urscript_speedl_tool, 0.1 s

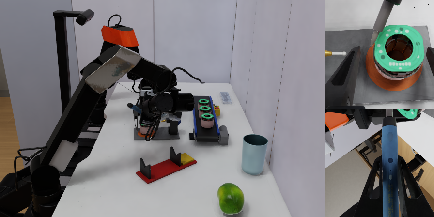R -69 461 1034, -37 51 78, -15 79 -59, 15. L -58 541 1087, 0 58 -82, -100 0 0, 69. Camera 573, 0 40 92, 100 0 0

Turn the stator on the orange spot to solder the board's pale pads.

speedl(in_tool([0.000, 0.000, 0.000, 0.00, 0.00, 0.00]), a=5) # right
rq_move(255) # right
speedl(in_tool([-0.007, -0.009, 0.001, 0.48, -0.03, -0.39]), a=5) # left
rq_move(65) # left
